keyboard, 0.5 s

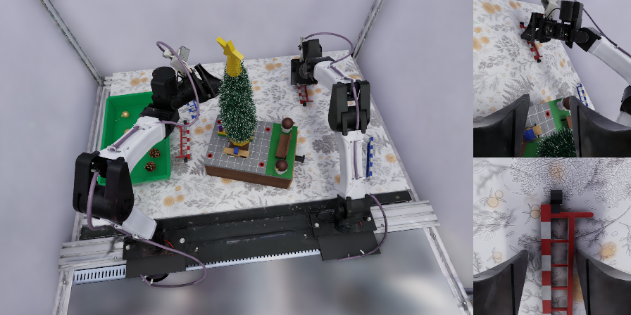R 256 863 808, -2 77 64, 100 0 3, 56. L -61 618 570, 69 14 71, 56 -72 -41, 47. Camera 881, -2 89 46, 100 2 0

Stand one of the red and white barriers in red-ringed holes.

R> x4 L> d2 r1 w1 x1
